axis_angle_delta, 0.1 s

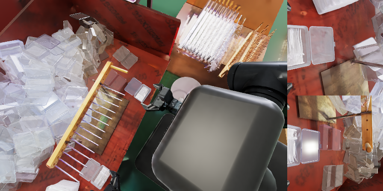R 281 -149 49, 91 2 -41, 2 -100 0, 106. L 223 290 47, 68 -4 -73, -6 -100 1, 106. Camera 171 38 798, 15 -22 -96, -83 -55 0

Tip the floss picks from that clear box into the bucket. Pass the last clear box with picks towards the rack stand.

right position: 0.1 0.0 0.1; rotation: -0.13 -0.77 0.63 0.2; gripper: 10.6
left position: 0.0 0.0 0.0; gripper: 10.7
